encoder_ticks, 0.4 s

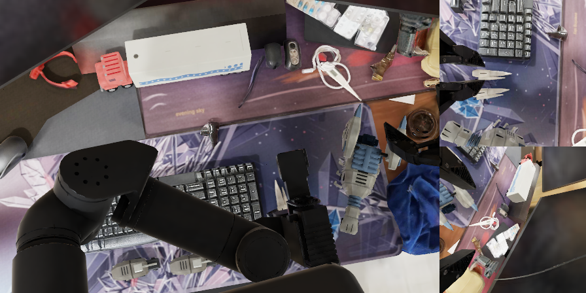R joints 26 -20 -33 -152 -6 69 51, 366 -317 200, 70 36 -62, 44 -90 -2, 108. L joints -70 3 -117 -116 139 -35 84, 223 -101 44, 20 1 -98, 4 -100 -1, 29. Camera 167 36 1088, 19 -3 -98, -17 -99 0
2347,1823,1667,319,1978,2830,2627,108,1253,2079,716,730,3635,1648,3004,29

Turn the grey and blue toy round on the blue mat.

2391,1518,1666,465,1922,2647,2824,108,1144,2232,737,509,3650,1627,3046,29
